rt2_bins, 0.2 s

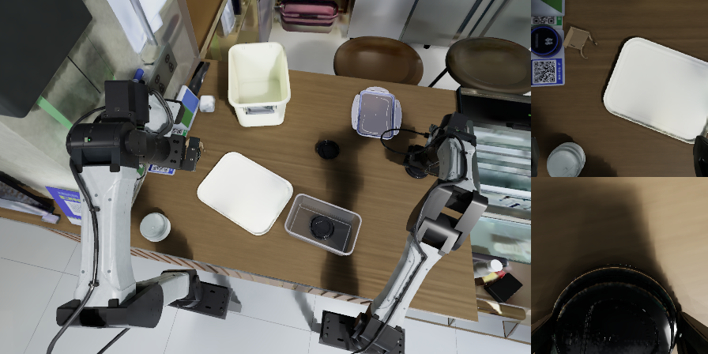R 526 -369 14, 24 -4 -97, -18 -98 0, 74. L 273 277 320, 49 1 -87, 1 -100 -1, 98. Camera -11 -10 873, 42 13 -90, 22 -98 -4

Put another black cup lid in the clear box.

0 128 128 128 128 128 128 90 128 128 128 128 128 128 2
